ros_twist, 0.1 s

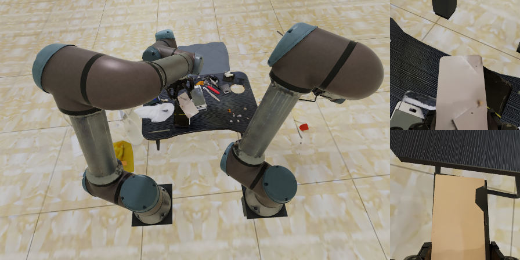R 483 -415 -1, -4 20 -98, 98 20 1, 71. L 465 79 94, -40 -19 -90, -47 88 2, 63. Camera -172 47 930, 49 -1 -87, -6 -100 -2

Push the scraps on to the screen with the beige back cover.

right_twist: {linear: {x: 0.000, y: 0.000, z: 0.000}, angular: {x: 0.00, y: 0.00, z: 0.00}}
right_gripper: {position: 0.061}
left_twist: {linear: {x: 0.002, y: -0.074, z: -0.009}, angular: {x: -0.01, y: -0.01, z: 1.05}}
left_gripper: {position: 0.053}
